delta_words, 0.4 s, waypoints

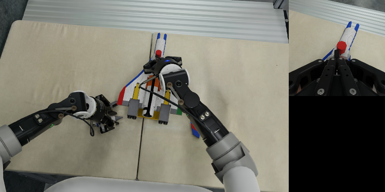R 45 803 483, -19 67 72, 97 0 25, 0. L -109 943 316, 42 91 8, -20 0 98, 37. Camera 962, 0 92 40, 100 0 0

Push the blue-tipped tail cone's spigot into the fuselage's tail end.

R right 7 up 28 near 19 tipaway 0 L right 1 near 1 tipaway 0 close 37
